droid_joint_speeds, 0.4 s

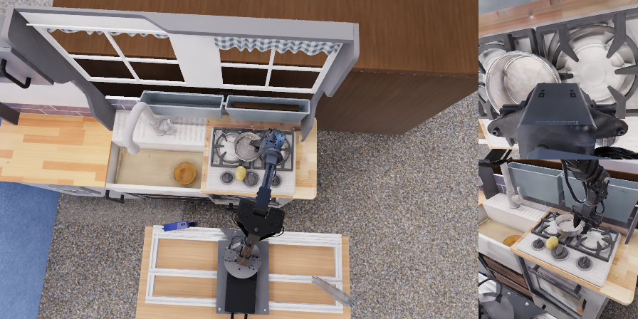R joints -13 19 14 14 57 -11, 339 -38 53, 5 18 -98, -13 -97 -19, 28. Camera 76 17 1045, 22 2 -98, 8 -100 0

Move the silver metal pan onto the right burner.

[0.00, 0.01, 0.03, 0.01, -0.05, 0.01, 1.00]
